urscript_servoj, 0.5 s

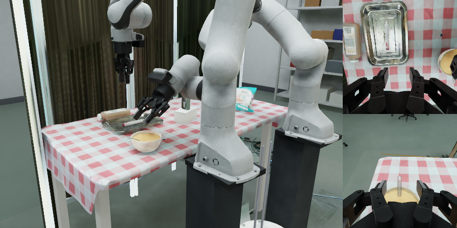R joints 17 49 40 -121 -50 202 -52, 244 394 127, -12 81 -58, 99 13 -1, 55. L joints 45 -10 -32 -138 -7 129 60, 459 352 234, -1 1 -100, -100 -4 1, 40. Camera -651 904 468, 77 -56 -30, -58 -81 0
servoj([0.2933, 0.8583, 0.7024, -2.1159, -0.8762, 3.5190, -0.9104]) # right
rq_move(89) # right
servoj([0.7867, -0.1769, -0.5635, -2.4081, -0.1137, 2.2492, 1.0522]) # left
rq_move(136) # left

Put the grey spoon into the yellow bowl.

servoj([-0.0357, 0.7778, 1.0071, -2.2407, -0.9935, 3.3342, -0.8433]) # right
rq_move(74) # right
rq_move(135) # left
